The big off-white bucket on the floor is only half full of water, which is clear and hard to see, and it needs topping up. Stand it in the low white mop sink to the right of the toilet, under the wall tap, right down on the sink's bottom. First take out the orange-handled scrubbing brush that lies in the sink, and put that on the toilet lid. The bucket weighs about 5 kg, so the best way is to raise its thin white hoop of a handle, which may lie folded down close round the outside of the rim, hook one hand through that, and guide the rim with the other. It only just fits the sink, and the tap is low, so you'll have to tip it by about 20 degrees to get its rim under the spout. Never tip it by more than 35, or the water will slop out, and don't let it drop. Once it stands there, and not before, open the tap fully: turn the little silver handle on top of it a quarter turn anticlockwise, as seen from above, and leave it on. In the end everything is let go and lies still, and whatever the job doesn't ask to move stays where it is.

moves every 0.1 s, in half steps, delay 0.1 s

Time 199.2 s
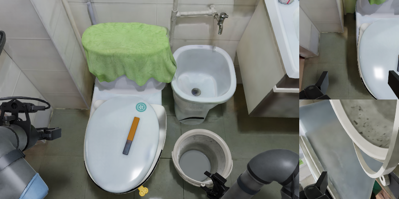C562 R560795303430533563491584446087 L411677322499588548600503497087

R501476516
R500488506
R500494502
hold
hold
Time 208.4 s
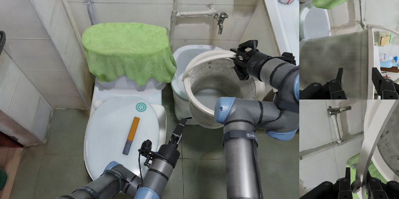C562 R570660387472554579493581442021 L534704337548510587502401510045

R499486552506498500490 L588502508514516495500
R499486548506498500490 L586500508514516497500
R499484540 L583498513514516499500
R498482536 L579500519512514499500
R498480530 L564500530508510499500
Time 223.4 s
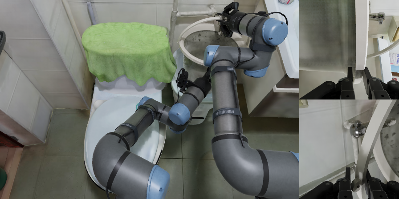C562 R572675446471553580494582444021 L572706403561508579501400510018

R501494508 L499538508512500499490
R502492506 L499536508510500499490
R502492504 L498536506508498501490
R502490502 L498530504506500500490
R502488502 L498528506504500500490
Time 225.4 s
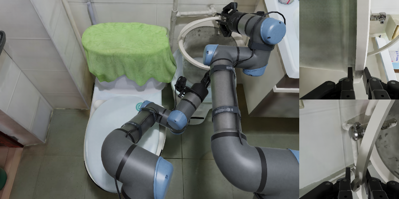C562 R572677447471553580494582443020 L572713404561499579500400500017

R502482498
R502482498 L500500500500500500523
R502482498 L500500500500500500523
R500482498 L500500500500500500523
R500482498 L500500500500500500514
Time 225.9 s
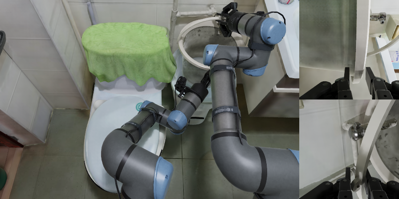C562 R572677447471553580494582443021 L572713404561500579500400500033

R502482498
R502482498
R502482498
R500482500
R500482500
R502482498
R502482498
R502482498 L489502487
R502482498 L480504475
R502482498 L444504466
R502482498 L418504467
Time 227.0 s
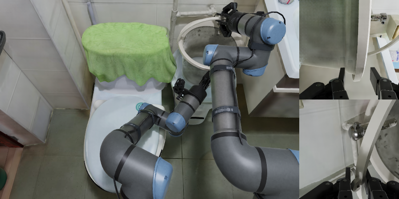C562 R572677447471553580494582443021 L569714402561500579500400500040

R502482498 L390504471
R502482498 L385502475
R502488500 L382494466
R502494500 L387490457
R502506500 L389482445
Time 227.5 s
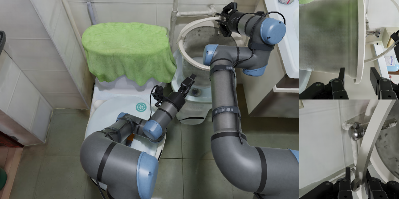C562 R572677447471553580494582443021 L545716394561500579500400500040

R502516500 L391480443
R500528502 L394478439
R500536504 L396480439
R500540504 L396480437
R502540504 L394480437
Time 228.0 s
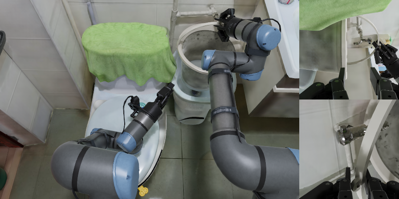C562 R572686448471553580494582443021 L520712381561500579500400500040

R502538502 L403482444
R502538504 L413484450
R502538504 L442488466
R502538504 L459490477
R500538504 L485494489
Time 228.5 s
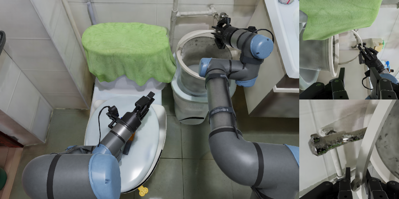C562 R572699448471553580494582443021 L500709370561500579500400500040

R500540504 L492494495
R500540506 L502496498
R502542506
R502538506
R500534504
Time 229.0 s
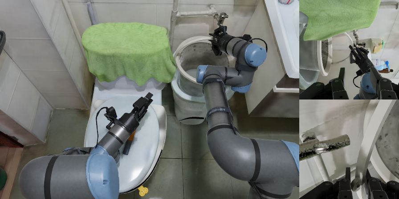C562 R571710449471553580494582443021 L499709369561500579500400500040

R500524504
R500518504
R502510504
R502508502
R502504502
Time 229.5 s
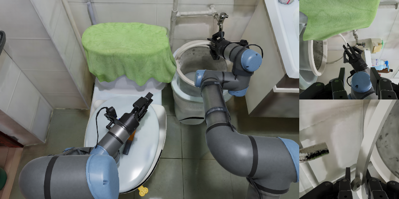C562 R571719450471553580494582443021 L499709369561500579500400500040

R502502500
R502498502
R500498502
R500498502
R500496500
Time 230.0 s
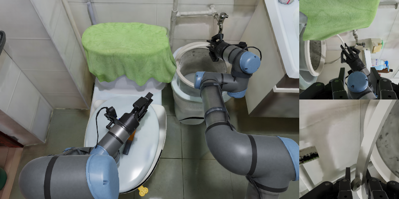C562 R571721450471553580494582443021 L499709369561499579500400500040

R502496500
R502498502
R502498502
R500498502
R500498500
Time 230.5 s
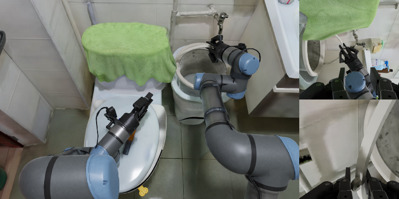C562 R571723450471553580494582443021 L499709369561499579500400500040

R500502500
R500506500
R500508502
R502508500
R502508500
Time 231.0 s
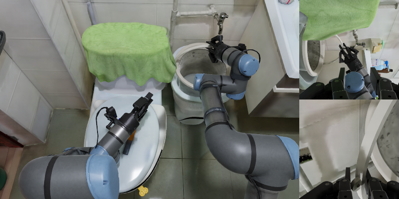C562 R571723450471551581494583445021 L499709369561499579500400500040

R502508500
R502508500
R502508500
R502508500
R502508500
R502508500
R502508500
R500508498
R500508498
R500508498
R500508498
R500508498
R500508498498500500516
R500508498498500500516
R500508498498500500516
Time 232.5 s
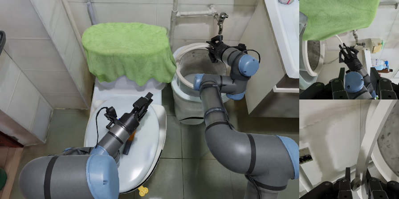C562 R571724450471551581494583445024 L499709369561499579500400500040

R500504500498500500510
hold
hold
hold
hold
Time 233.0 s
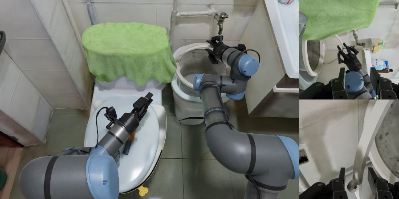C562 R571724450471552580494583444037 L499709369561499579500400500040

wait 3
R507490482
R512478467
R516446445497500486500
R514420439494500470500
R503408448489500451500
R492410467488498443500
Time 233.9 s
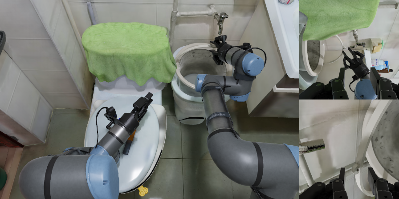C562 R574713440480560578507580441037 L499709369561499579500400500040

R487416485486498437500
R490416493486498437500
R492424505486500437500
R493430514486500439500
R494436524486500439500
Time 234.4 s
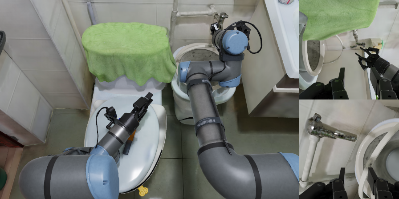C562 R572698439509570570541562433037 L499709369561499579500400500040

R496440526484500439500
R498446532484498437500
R498448532484498437500
R509460541486498443500
R517470545487500449500
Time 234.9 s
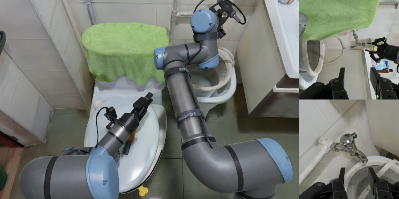C562 R571684445543565562564527428037 L499709369561499579500400500040

R531486552489500457500
R533496552490500463500
R527502540494500476500
R520502525497500486500
R509500509498500494500
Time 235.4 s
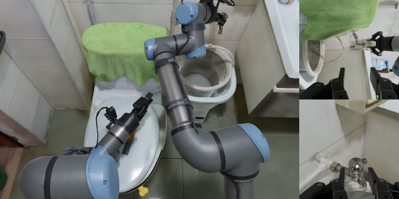C562 R577682456561554558568501427037 L499709369561499579500400500040

R506500504
hold
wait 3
R510508507
R517514513
R523520520
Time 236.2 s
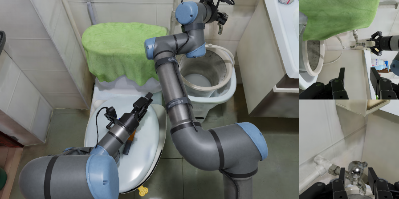C562 R579683458562553557568499427037 L499709369561499579500400500040

R523520522
R519516517
R515512513
R511508511
R511510511
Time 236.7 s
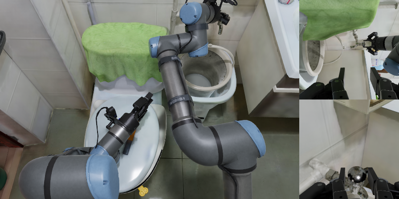C562 R583686461562553558568500427037 L499709369561499579500400500040

R515514515
R500500500
R500500500
R487490485
R492490493
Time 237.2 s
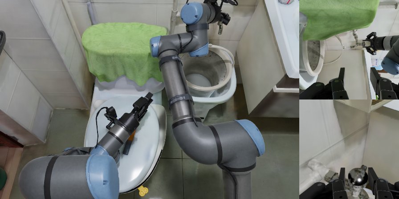C562 R584687462562553557568499427037 L499709369561499579500400500040

R494490494
R500494498
hold
R500496500
R500496500
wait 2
R502498500
R506498502
R513504509
R519512515
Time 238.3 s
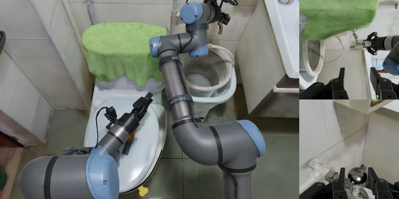C562 R584686462562553558568500427037 L499709369561499579500400500040

R517518517500492500500
R511516517500482500500
R503512510500470500500
R498502506500464500500
R494498504500462500500
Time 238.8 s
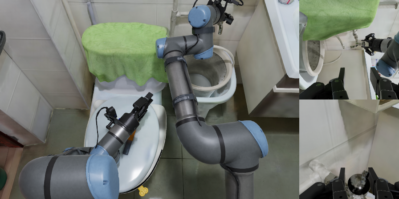C562 R586689465552553567579500438037 L499709369561499579500400500040

R492496505500462500500
R492498503500462500500
R490498503500460500500
R490498501500460500500
R490498501500460500500
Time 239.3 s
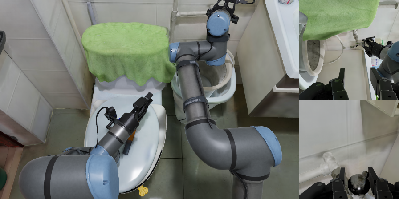C562 R584689466532553579593500462037 L499709369561499579500400500040

R490498501500462500500
R490498501500462500500
R490498501500462500500
R488498501502460500500
R488502501500460500500
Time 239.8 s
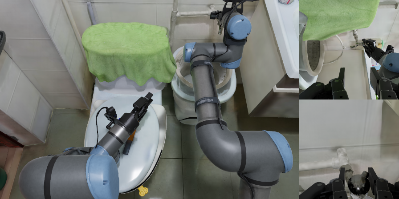C562 R582688466504553585600500495037 L499709369561499579500400500040

R488504501500460500500
R488504499500460500500
R490504499500462500500
R490504497500462500500
R486504499498460500500
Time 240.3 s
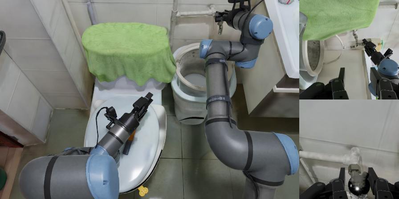C562 R581688466481553583597500523037 L499709369561499579500400500040

R486504499500462500500
R484506499500466502500
R484506499500476502500
R484506499498484502500
R484506501498492500500
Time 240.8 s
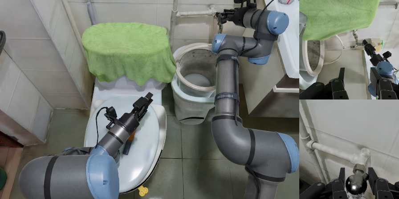C562 R580688465461553576589499546037 L499709369561499579500400500040

R484506501
R484504501
R484504501
R484506501
R484504501
R484504501
R486506501
R486506501
R484504501
R484504501
R484506501
R486506501
R484504501500492502500
R484504501500486502500
R482504501500484502500
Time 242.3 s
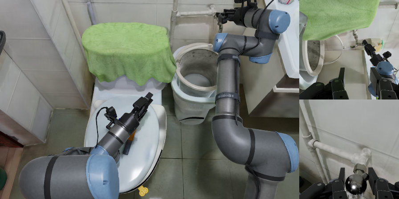C562 R580688465459553575588499548037 L499709369561499579500400500040

R482506499498484502500
R482506499498488502500
R482506501500492502500
R500500500500500500500
R500500500
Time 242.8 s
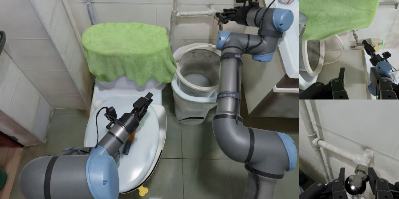C562 R580688466455553572584499554037 L499709369561499579500400500040

R502500502
R512502501
R512502503
R512504497
R512502501
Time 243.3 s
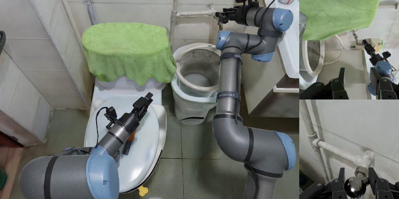C562 R580688466454552572584499554038 L499709369561499579500400500040

R514500497
R522502501
R524502504494502502500
R522502501494502502500
R530504506494502502500
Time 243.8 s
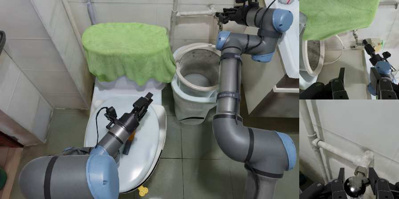C562 R580688467454552572584498555039 L499709369561499579500400500040

R534496500
R532492500
R532492500
R532494498496504502500
R532492500
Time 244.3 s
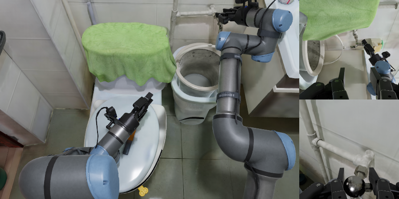C562 R580689467454552572584498555040 L499709369561499579500400500040

R530494500
R532482498
R534478494494504502500
R536478494496504502500
R532480500
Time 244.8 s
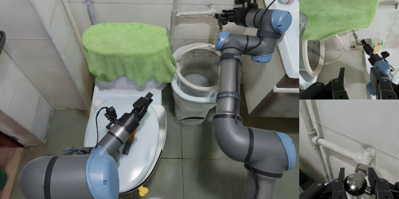C562 R580691466454552572584499554037 L499709369561499579500400500040

R542462503
R540470501
R548448501
R540472503
R548464497504506498500
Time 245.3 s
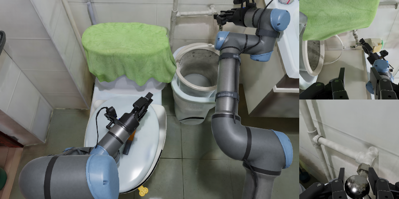C562 R579691467452553570583501556038 L499709369561499579500400500040

R542482499502506496500
R554466499504508496500
R542488501500506498500
R556470500504508496500
R542494503502506496500
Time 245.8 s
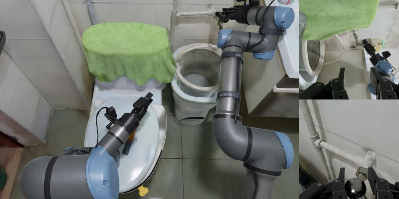C562 R578689467452553570583501556037 L499709369561499579500400500040

R558476504504508496500
R542498505500506496500
R550482501504508496500
R542496505502508496500
R548482501504508496500
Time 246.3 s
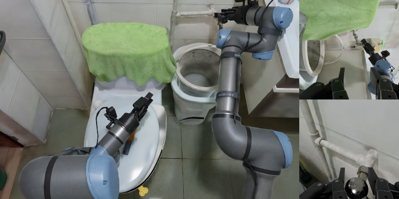C562 R579687466451552570583502556038 L499709369561499579500400500040

R542496503502508494500
R556482504504510494500
R542498505502508496500
R546492501502508496500
R540496507502508496500
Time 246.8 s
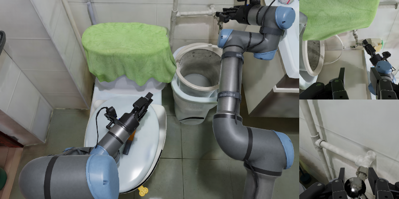C562 R579688466451553569582502556037 L499709369561499579500400500040

R554480505504510494500
R542498505500508496500
R556478506504510494500
R542504505500508496500
R546500501500508496500
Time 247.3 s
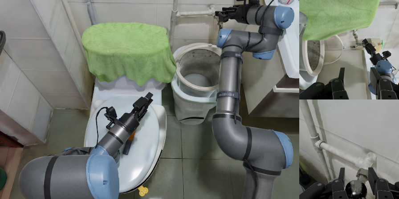C562 R580686466452552570583501556037 L499709369561499579500400500040

R540502507500508496500
R544490503502508496500
R540500507500508494500
R554488507502510494500
R540504507500508496500
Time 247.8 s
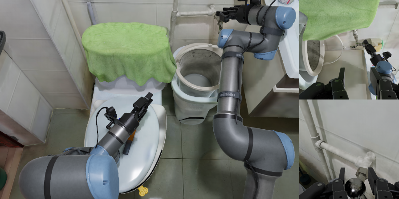C562 R579687466452552570583501556037 L499709369561499579500400500040

R544492503502508496500
R538500506502506494500
R546488505502508494500
R538500506502508494500
R554480507504508494500
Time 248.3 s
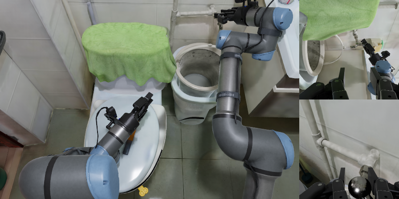C562 R580686466452552571583501556037 L499709369561499579500400500040

R538506506500506496500
R546498505500508496500
R538506508500506496500
R544502505500508496500
R536510506500508496500
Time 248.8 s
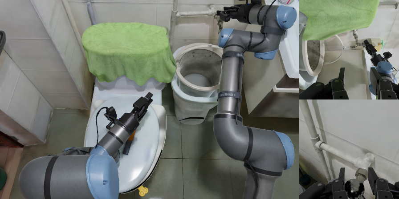C562 R581685467453551572583500555037 L499709369561499579500400500040

R532516500498506498500
R536510504498506496500
R534514500496506498500
R534512504498506496500
R532516500498506498500
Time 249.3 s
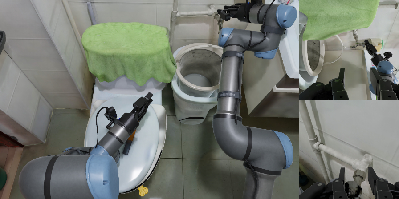C562 R581685467452551571583500555037 L499709369561499579500400500040

R530516502498506498523
R500500500500500500523
R500500500500500500523
R498504498500498502510
R500504498
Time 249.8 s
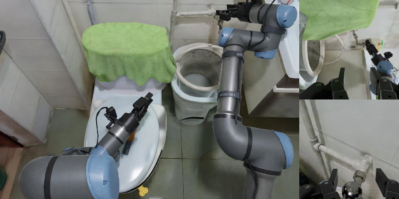C562 R580685467452551571583500555060 L499709369561499579500400500040

hold
hold
hold
hold
R502494496500506500500
R504488494500510500500
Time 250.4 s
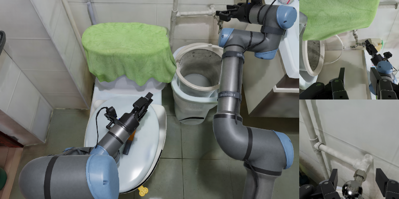C562 R581685466452551572583500555060 L499709369561499579500400500040

R507476486500520500500
R509468481500528500500
R508474474498538500500
R504484476498542500500
R497500478498546500500
